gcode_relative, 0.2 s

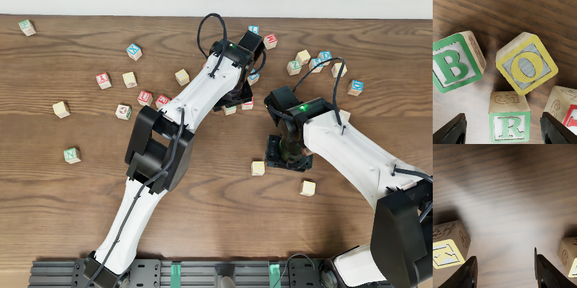R 258 -146 62, -8 -3 -100, -20 -98 5, 41. L 440 -13 39, 11 -1 -99, 30 -95 4, 55. Camera 62 34 787, 32 -2 -95, 0 -100 2

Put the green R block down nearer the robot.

T1 G91 G1 X0.0 Y0.0 Z0.0 A0.0 B0.0 C0.0 S39.9
T2 G91 G1 X-0.3 Y-0.3 Z-7.2 A-0.1 B-0.2 C-0.1 S49.8
